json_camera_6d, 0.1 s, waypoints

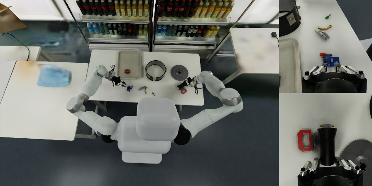R 455 -93 1379, -23 11 97, -54 -84 -3, 40. L -137 -72 1348, 63 40 67, -25 92 -31, 20. Camera 1303, -1 -32 -95
{"right": {"position": [0.455, -0.093, 1.379], "rotation": [-0.812, 0.525, -0.255, -0.536, -0.844, -0.033], "gripper": 0.040}, "left": {"position": [-0.137, -0.072, 1.348], "rotation": [0.738, -0.026, -0.674, -0.249, 0.918, -0.308], "gripper": 0.020}}

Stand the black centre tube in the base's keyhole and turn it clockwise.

{"right": {"position": [0.455, -0.099, 1.361], "rotation": [-0.811, 0.521, -0.268, -0.531, -0.846, -0.038], "gripper": 0.000}, "left": {"position": [-0.137, -0.072, 1.348], "rotation": [0.742, -0.029, -0.670, -0.244, 0.919, -0.311], "gripper": 0.019}}
